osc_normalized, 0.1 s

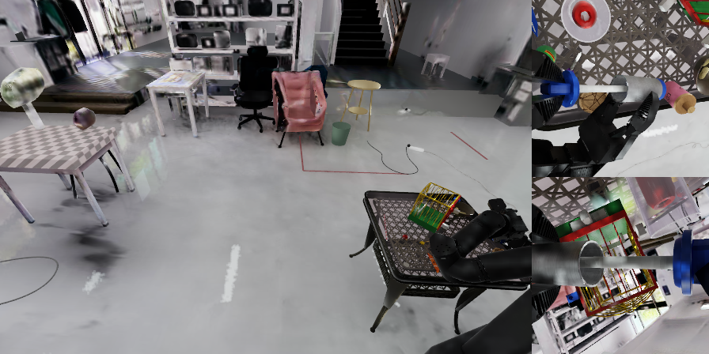R 338 -131 107, 89 46 -2, 20 -34 92, 41. L 233 -31 169, 13 -55 -82, -46 -77 45, 12. Camera -163 1197 1055, 77 -23 -59, -29 -96 0

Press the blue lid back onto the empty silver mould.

[0.000, 0.000, 0.000, 0.000, 0.000, 0.000, 1.00, 0.035, -0.029, -0.021, -0.001, 0.013, -0.013, 1.00]
